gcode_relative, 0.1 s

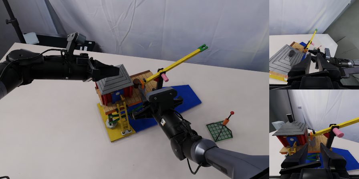R 391 -36 183, 82 51 -26, 52 -85 -3, 37. L 360 69 314, 42 -83 -36, -61 -55 57, 20. Camera -16 -55 734, 60 10 -79, 16 -99 0

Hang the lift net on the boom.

T1 G91 G1 X1.3 Y-13.2 Z-2.7 A-0.2 B0.6 C-2.6 S38.4
T2 G91 G1 X0.0 Y0.0 Z0.0 A0.0 B0.0 C0.0 S21.0
